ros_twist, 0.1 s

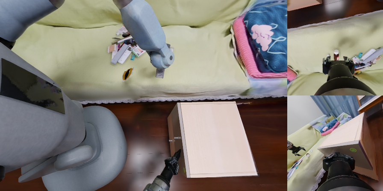R 458 -256 314, 82 46 -34, 18 -78 -60, 0. L 572 273 388, 29 51 -81, -87 49 0, 71. Camera 276 -199 1082, 14 38 -91, 93 -37 -1

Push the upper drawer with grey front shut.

right_twist: {linear: {x: -0.020, y: 0.009, z: -0.003}, angular: {x: 0.00, y: 0.00, z: 0.00}}
right_gripper: {position: 0.000}
left_twist: {linear: {x: 0.002, y: 0.009, z: -0.014}, angular: {x: 0.00, y: 0.00, z: 0.00}}
left_gripper: {position: 0.069}
